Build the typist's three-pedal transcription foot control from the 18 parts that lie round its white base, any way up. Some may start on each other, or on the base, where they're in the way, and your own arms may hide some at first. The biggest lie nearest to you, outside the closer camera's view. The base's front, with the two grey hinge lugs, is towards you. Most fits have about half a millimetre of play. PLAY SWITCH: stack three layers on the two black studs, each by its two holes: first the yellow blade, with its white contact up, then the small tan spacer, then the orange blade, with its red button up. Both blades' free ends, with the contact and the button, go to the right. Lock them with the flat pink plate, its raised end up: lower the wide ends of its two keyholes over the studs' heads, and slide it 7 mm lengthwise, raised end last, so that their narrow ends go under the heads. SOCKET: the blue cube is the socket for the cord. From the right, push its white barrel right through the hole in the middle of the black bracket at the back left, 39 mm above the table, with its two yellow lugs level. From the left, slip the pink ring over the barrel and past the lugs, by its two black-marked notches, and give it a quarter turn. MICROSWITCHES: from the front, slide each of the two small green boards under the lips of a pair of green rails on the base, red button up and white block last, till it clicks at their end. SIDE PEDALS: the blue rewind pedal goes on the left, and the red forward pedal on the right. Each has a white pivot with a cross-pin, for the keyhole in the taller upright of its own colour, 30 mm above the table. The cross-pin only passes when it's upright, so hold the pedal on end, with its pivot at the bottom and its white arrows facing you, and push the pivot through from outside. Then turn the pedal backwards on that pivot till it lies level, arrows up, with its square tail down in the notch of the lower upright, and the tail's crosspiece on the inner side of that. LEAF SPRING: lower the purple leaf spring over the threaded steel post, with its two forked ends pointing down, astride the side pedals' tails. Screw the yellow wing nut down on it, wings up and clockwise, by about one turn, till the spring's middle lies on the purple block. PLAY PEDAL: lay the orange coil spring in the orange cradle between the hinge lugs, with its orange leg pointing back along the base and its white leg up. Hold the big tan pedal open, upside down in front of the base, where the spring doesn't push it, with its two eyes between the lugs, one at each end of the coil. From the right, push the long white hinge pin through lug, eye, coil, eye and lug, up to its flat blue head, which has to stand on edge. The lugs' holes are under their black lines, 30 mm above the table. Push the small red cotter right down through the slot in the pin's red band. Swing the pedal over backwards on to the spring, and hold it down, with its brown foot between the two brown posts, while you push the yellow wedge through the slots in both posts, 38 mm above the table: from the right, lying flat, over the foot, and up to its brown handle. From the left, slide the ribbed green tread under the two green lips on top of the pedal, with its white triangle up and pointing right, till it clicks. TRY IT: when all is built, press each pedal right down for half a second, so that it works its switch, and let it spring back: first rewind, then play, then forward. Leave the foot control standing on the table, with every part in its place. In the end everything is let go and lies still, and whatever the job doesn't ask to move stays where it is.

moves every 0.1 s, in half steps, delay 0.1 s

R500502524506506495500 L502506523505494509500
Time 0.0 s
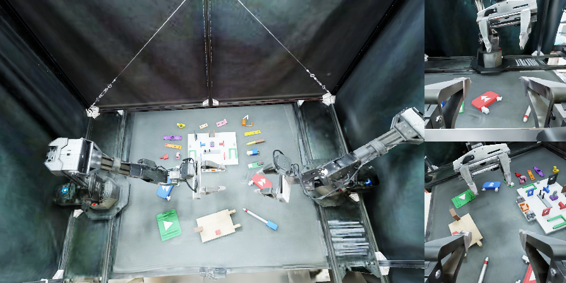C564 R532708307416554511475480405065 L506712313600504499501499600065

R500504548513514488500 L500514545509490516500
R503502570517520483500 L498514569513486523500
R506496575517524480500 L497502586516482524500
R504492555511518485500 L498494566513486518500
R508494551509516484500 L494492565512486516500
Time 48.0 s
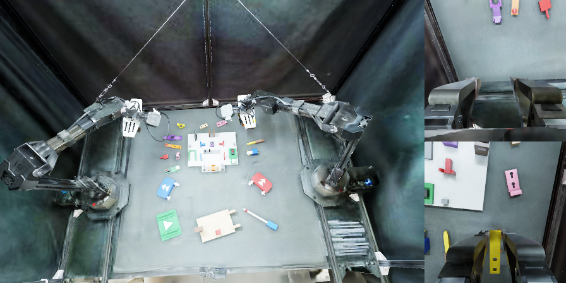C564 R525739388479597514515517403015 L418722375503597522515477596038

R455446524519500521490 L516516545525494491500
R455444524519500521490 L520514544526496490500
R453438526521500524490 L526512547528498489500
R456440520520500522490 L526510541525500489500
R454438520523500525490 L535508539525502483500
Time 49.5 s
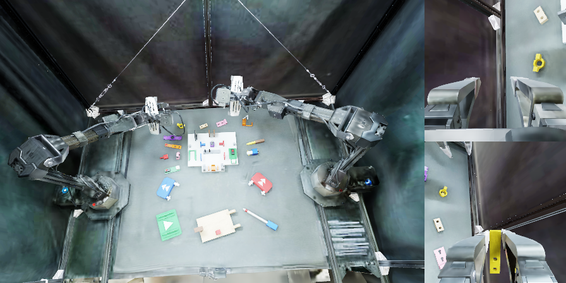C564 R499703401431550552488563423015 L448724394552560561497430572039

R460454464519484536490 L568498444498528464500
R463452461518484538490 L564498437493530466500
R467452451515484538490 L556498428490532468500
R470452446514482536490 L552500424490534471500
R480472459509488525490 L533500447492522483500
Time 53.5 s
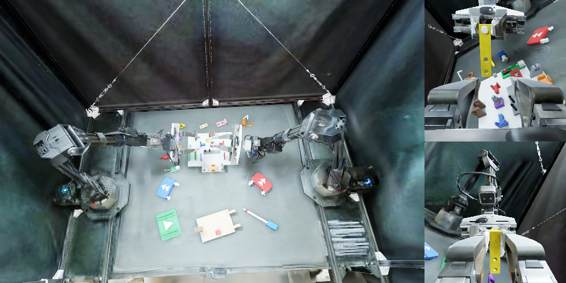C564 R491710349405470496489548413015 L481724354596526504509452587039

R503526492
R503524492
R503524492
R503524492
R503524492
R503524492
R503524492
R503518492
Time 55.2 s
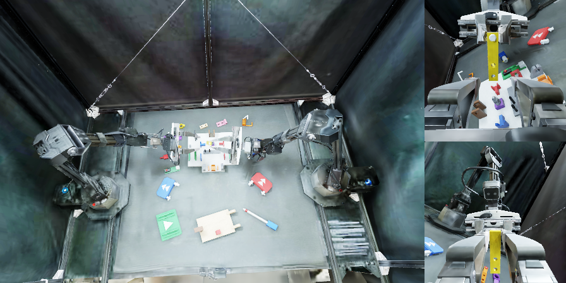C564 R491713348404472496490547412016 L482724354597526504509452587039

L518508505
L518508505
L520508504
L520508504
L520508504
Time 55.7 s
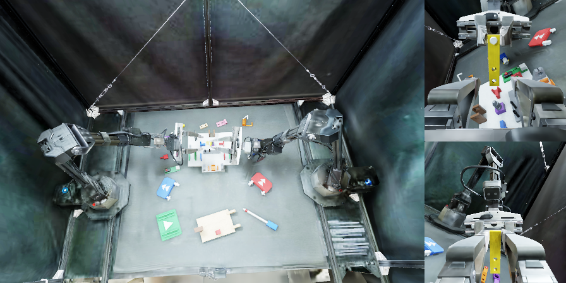C564 R491713348404472496490547412016 L485724354597526504509452587039

L519508507
L517508507
L514508504
L511506503
L508506503
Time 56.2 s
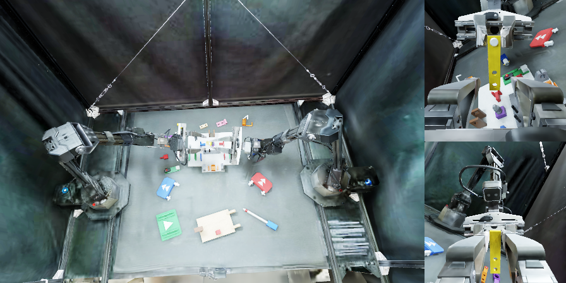C564 R491713348404472496490547412016 L488725355597526504509452587039

L507504505
L504504504
L504504504
L505504503
L503506503
L504506502
L504504502
L503504503
L503504503
L503504503
L503504503
L503504503
L503502503
L501504501
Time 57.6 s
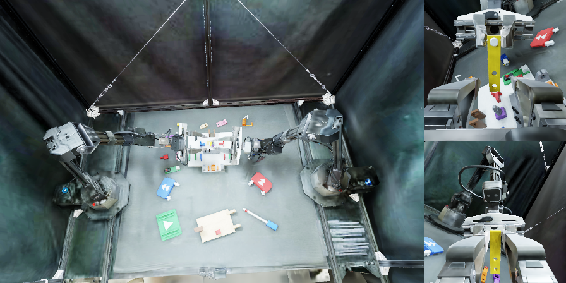C564 R491713348404472496490547412016 L489725355597526504509452587039

hold
hold
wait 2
L501498501500502500494
L501500501499502501494
L500500503499500501487
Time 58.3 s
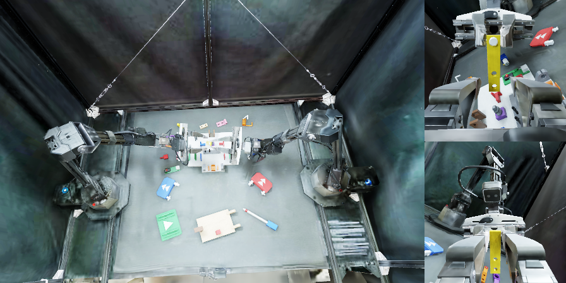C564 R491713348404472496490547412016 L489726355596526503510452587036

L498500504499498499487
L497500503499498499487
L497500503500498500487
L497500503500498500488
L496502501500500500491
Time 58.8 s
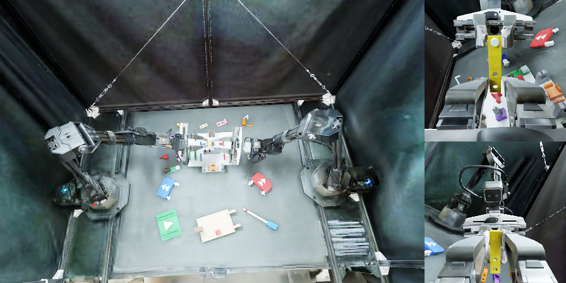C564 R491713348404472496490547412016 L490726355597526503510452587016

L496502501500500500494
L496502501500500500495
L497502500500500500504
hold
hold
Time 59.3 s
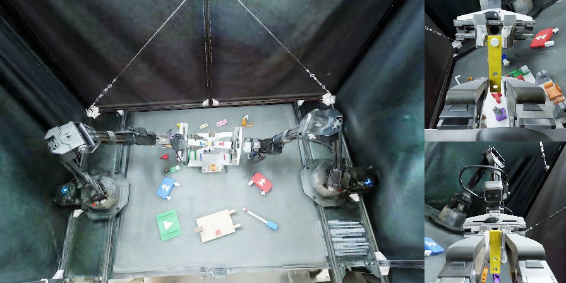C564 R491713348404472496490547412016 L490726355597526503510452587015

L496502501
L496502501
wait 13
R500498500500500500514
R500500500500500500511
R500500500500500500508
hold
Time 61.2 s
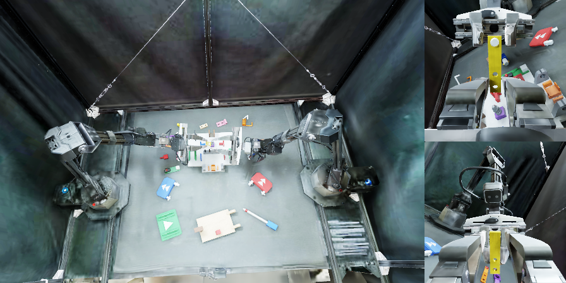C564 R491713348404472496491547412026 L489726355597526503510452587015

L504496499
L504496499
R523504501
R547512504 L503498497
R547524520503508489500 L503496497
R535532530506512476500
R511532536508516466500 L510502520503492506500
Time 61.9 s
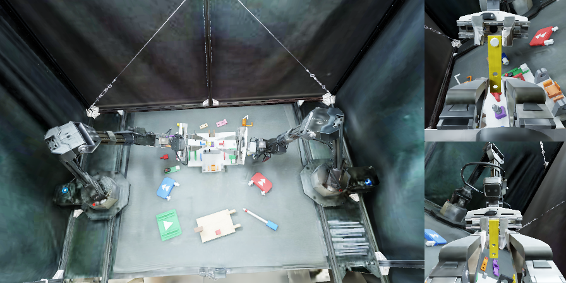C564 R497717350403477498490548413026 L489726355596526503510452587015

R495530539506518462500 L517510543505484512500
R489526542505520461500 L526512562508478517500
R489524542504520462500 L529518571509474522500
R488510529503512476500 L524512551505482517500
R491506529501514477500 L521512551503480519500
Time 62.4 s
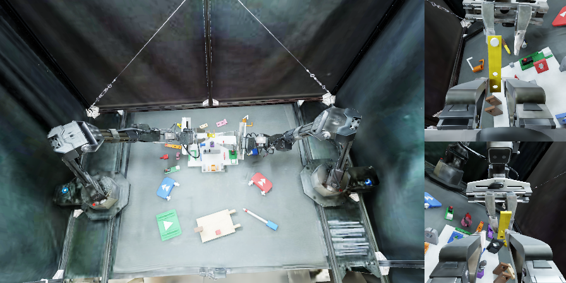C564 R498726360401506512493553415026 L491730367591537518503449586015

R494504535502516472500 L522516561504476523500
R498502537499520466500 L520516565503472527500
R504500537498520464500 L515516562498470528500
R512500532495520464500 L511516552496472528500
R520496528493520466500 L510514544494472529500
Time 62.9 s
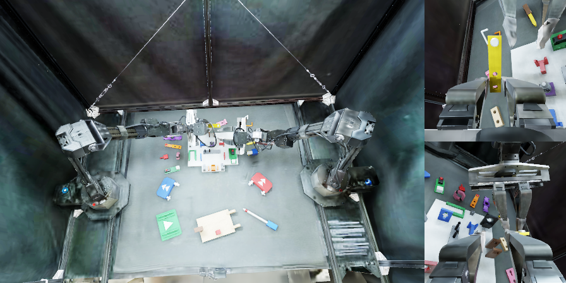C564 R500730368409532526495553415026 L493734381576554537496448585015

R528492523490522468500 L507512532490474531500
R532488517489522467500 L504510523488476529500
R538484509488520468500 L504508507484478530500
R542482502486520467500 L503506497481480530500
R548480494485518468500 L502502482478484530500
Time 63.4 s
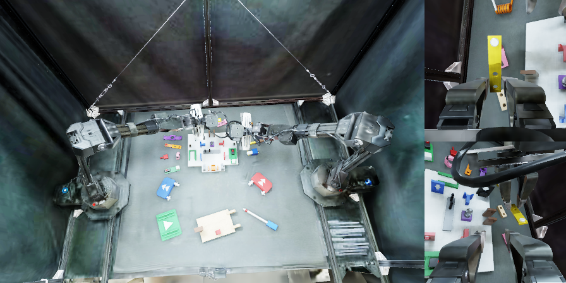C564 R509732372428559535494546411026 L491739388551574544490454588015

R552476486482518468500 L500500473478486530500
R558472475482516468500 L499496460476488530500
R560468468479514468500 L500492452474492528500
R560466462479512470500 L502490445473496527500
R560464460480512472500 L503486444473498524500
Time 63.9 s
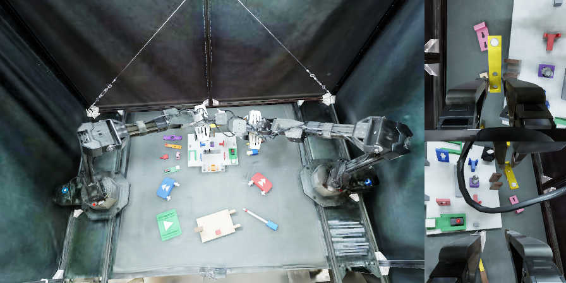C564 R525730368452582533493533406026 L488741382526591532489470595015

R543470467486508481500 L505486455481500517500
R540468464486506481500 L504484453481502514500
R545466460483506481500 L503482449479504516500
R542464460484504482500 L504482448481504514500
R544462456484504482500 L505482445481506514500
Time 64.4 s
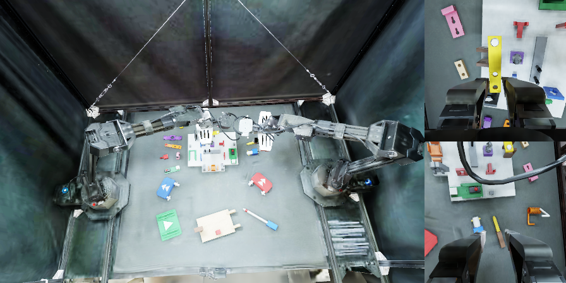C564 R538725360471593523491521403026 L487741372510598515491486599015

R547462453483502481500 L505482442479508513500
R550460450481502479500 L502484442479508513500
R552462451481502479500 L507496456487506509500
R550464450483500481500 L510504472493504504500
R544468456485498484500 L510506481
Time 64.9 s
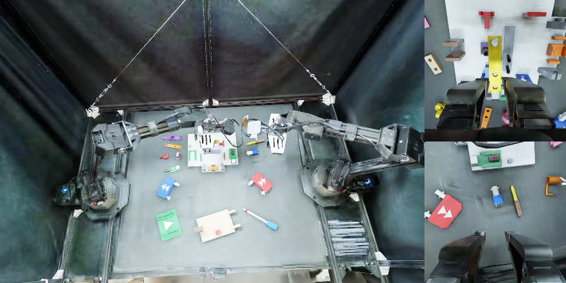C564 R551720349488599510491509401026 L486741362500600501495499600015

R533472465488498487500 L509504486
R524488473491500490500 L508506488
R515500478493498493500 L506506489
R512506481495498494500 L506508489
R514512482495498494500 L505504490
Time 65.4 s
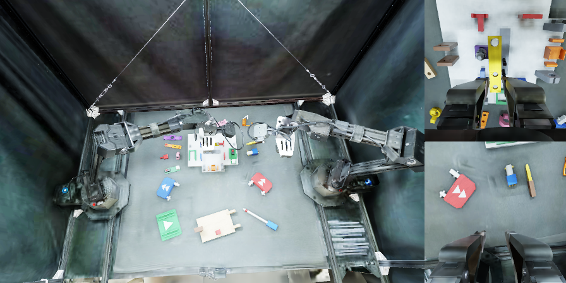C564 R559717343497600502491502400026 L486743360500600500495500600015

R508510488496498496500 L503502492
R503510492 L505498490
R500514494 L506496492
R499516496 L505496490
R497516497 L505496490
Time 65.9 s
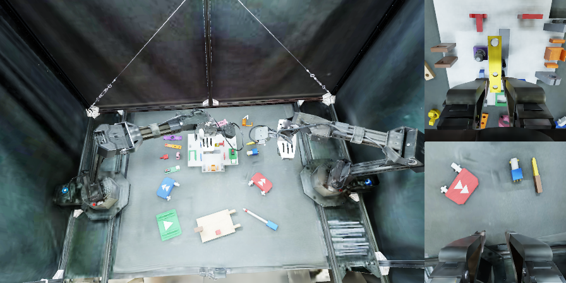C564 R561720342499600500491500400026 L486744360500600500496500600015

R496512496 L503496492
R496508496 L505494493
R497506497 L505494493
R497504497 L505494493
R497502497 L505494493
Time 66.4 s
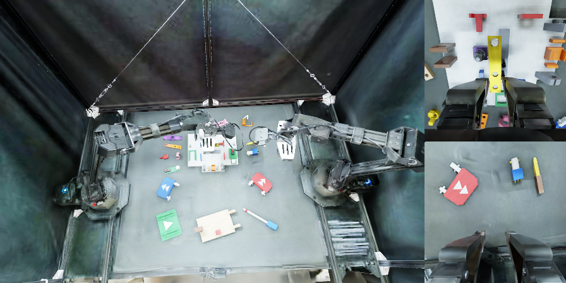C564 R561721341498600500491500400026 L486744360500600500496500600015

R497502497 L505494493
R497502497 L505494493
R497502497 L505494493
R497502497 L503494495
R497502497 L503494495
R497502497 L503494495
R497502497 L503494495
R497502497 L503494495
R497502497 L503494495
L503494495
L503494495
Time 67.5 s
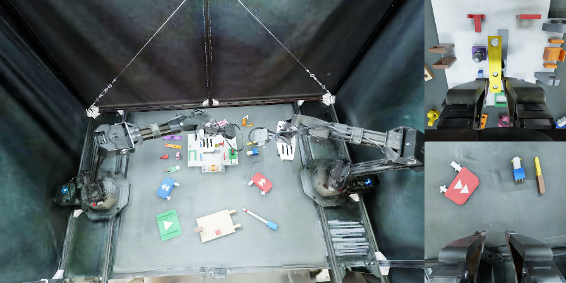C564 R561722341499600500492500400026 L487744360500600500496500600015

L503494495
L503494495
R497498503 L503494495
L503494497
L503494497
L501494499
L501494499
L501494499
L501494499
L501494499
L503496495500504500500
L505498490500506500500
L505502490500506500500
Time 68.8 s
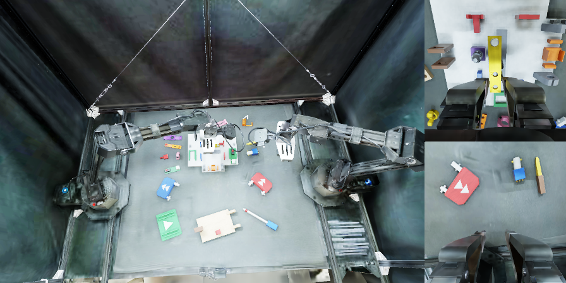C564 R560722341499600500492500400026 L487744359500600500496500600015

L506506492500508500500
L505510493500508500500
L505512493500506500500
L503508495
L502504496
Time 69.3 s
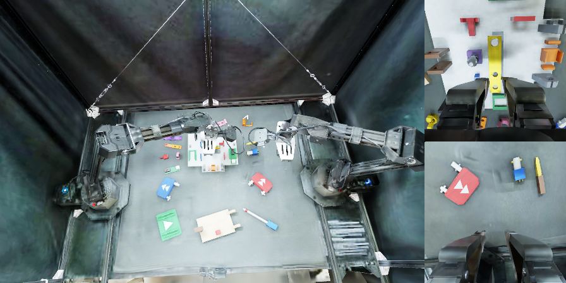C564 R560722341499600500492500400026 L488746358500600500499500600015

hold
L501502499
hold
hold
hold
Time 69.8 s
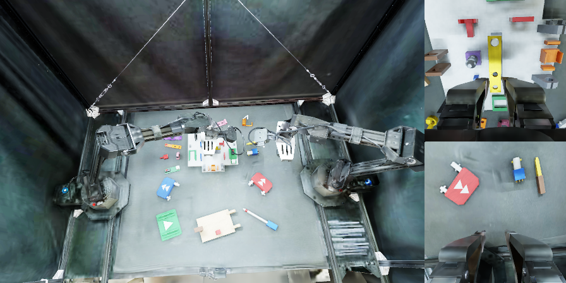C564 R560722341499600500492500400026 L488746358500600500500500600015

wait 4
L501504501499500499500
L501506504500498497500
L498510504
L498508504
L500500500500500500500
L500500500
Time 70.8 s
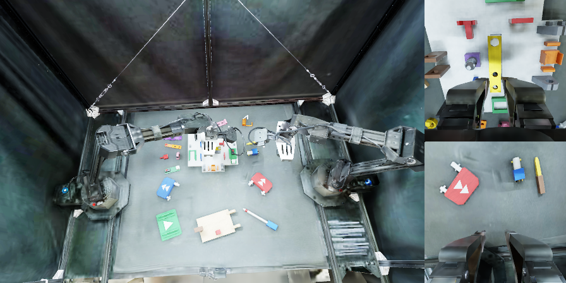C564 R560722341499600500492500400026 L488747358501600500501500600015

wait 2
L501496501
L503490503500500497500
L507486505
L510480505
L509474508503498495500
L511476506503500495500
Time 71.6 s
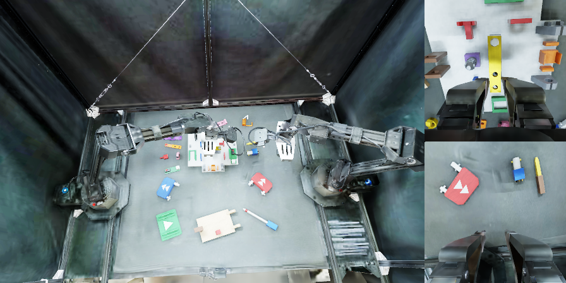C564 R560722341499600500492500400026 L488746358501600500501500600015

L505474509503498495500
L504470510503496495500
L502476509
L500482508502498496500
L500486506500498497500
L497492505
L497498505500498500500
L497502505
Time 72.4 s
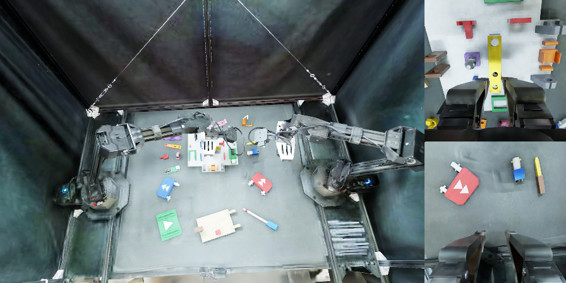C564 R560722341499600500492500400026 L488746358501600499501501600015

L497500505
L498504504
L498506504
L497508505
L497508505
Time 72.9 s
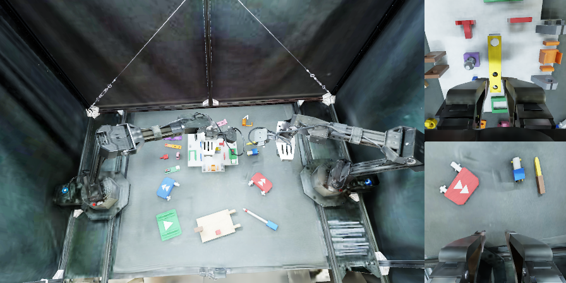C564 R560722341499600500492500400026 L488747357501600499501501600015

L496510504
L500500500500500500500
hold
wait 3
L501496504
L504488504500500497500
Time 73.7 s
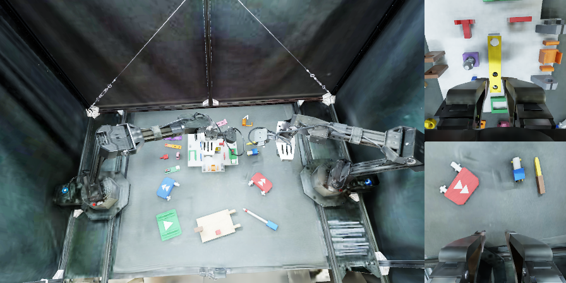C564 R560722341499600500492500400026 L488747357501600499501501600015

L507482505
L510478505502500493500
L511474506502498493500
L512470508502498493500
L508470509502498493500
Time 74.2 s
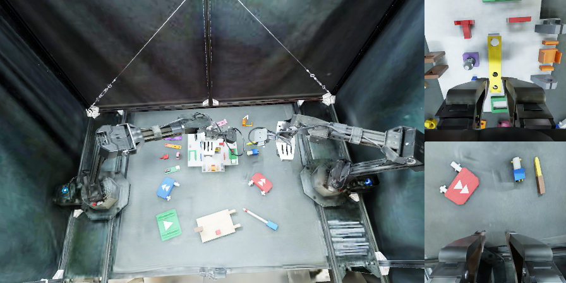C564 R560722341499600500492500400026 L488747357501600499502501600015

L501472513502496493500
L499472511502496493500
L498474513503496495500
L495484510
L495492507500496497500
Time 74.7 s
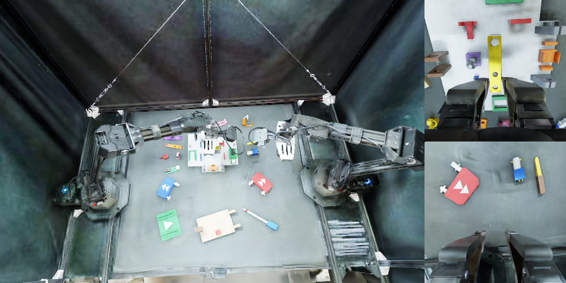C564 R560722341499600500492500400026 L488745358502600499501501600015

L497490508
L497494508
L498498507501496499500
L497502505
L498502504
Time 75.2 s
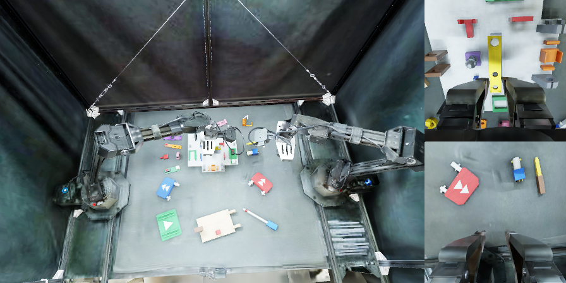C564 R560722341499600500492500400026 L488746358502600499501501600015

L498504504
L497504503500498500500
L497506503
L497508503
L497510503
L497514503
L500500500500500500500
L500500500
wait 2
L501496501
L503492503500500497500
L505486503
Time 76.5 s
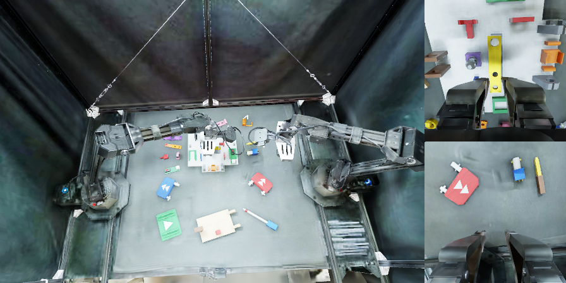C564 R560722341499600500492500400026 L488747358502600499501501600015

L508480503
L511476503503500495500
L511478503502500493500
L504482499
L500482494502500496500
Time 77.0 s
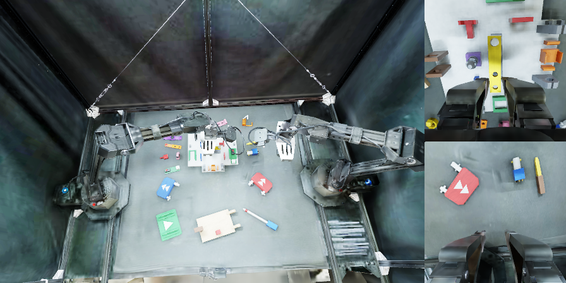C564 R560722341499600500492500400026 L488746358502600499501501600015

L497480494
L499476496
L503480497
L503486497502498496500
L503488497
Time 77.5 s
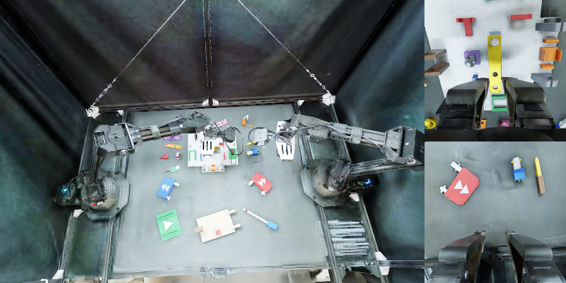C564 R560722341499600500492500400026 L487746358502600499501501600015

L503490497
L504492496
L503496497501498499500
L503500497
L502504496
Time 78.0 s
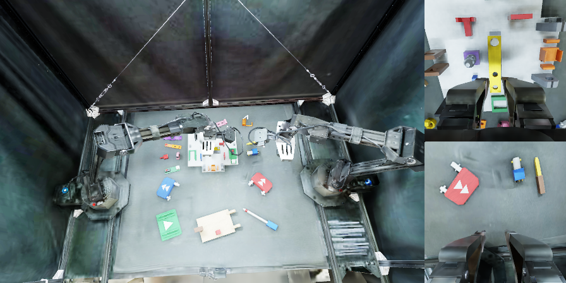C564 R560722341499600500492500400026 L487747358502600499501501600015

L503506497
L502508496
L502510496
L500512494
L500518497
L500524497
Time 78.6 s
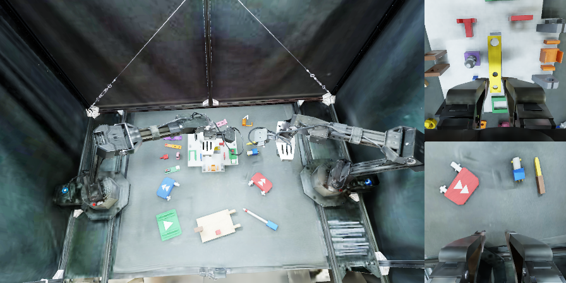C564 R560722341499600500492500400026 L487747358503600500501500600015

L500500500
L500500500500500500500
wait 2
L500496500
L504490499500500497500
L506486500
L510482502
L511476503502500496500
L510478505503500495500
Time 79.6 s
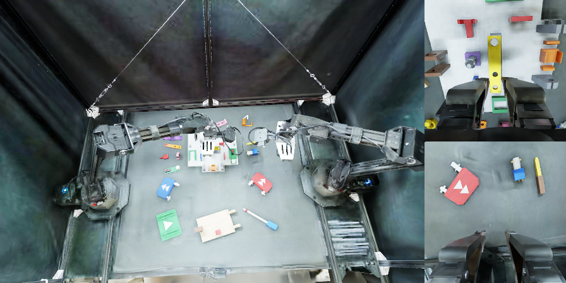C564 R560722341499600500492500400026 L488746358503600500501500600015

L506482500502500493500
L500484497500498494500
L497482494500498494500
L499478496502498493500
L501480499502498493500
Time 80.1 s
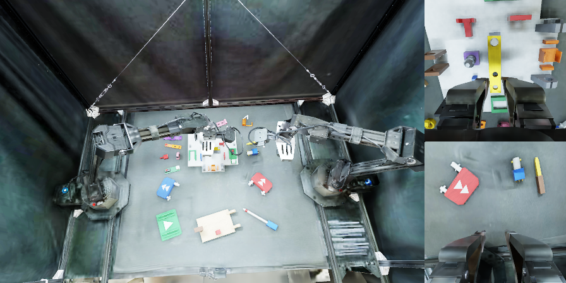C564 R560722341499600500492500400026 L487746357504600500501500600015

L503486500
L504488499
L504490499
L503494500500498497500
L501498499
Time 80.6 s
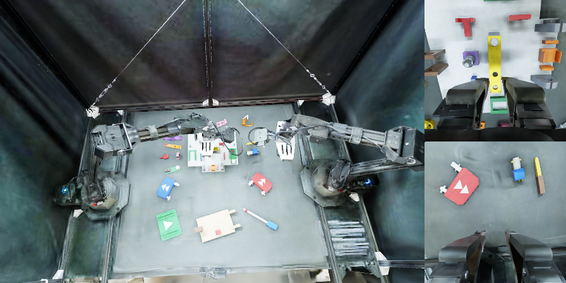C564 R560722341499600500492500400026 L487747357505600500501500600015

L500500500
L499502499
L499504499
L499504499
L497504500
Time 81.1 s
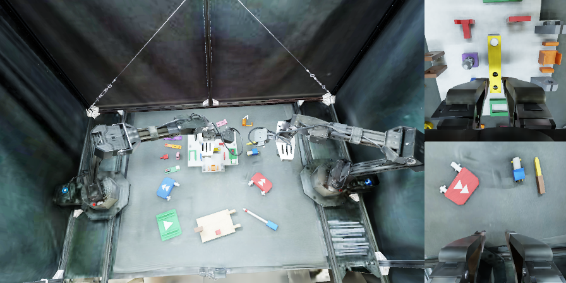C564 R560722341499600500492500400026 L488748357506600500500500600015

L497506500
L497510500
L496516498
L496518498
L497518500
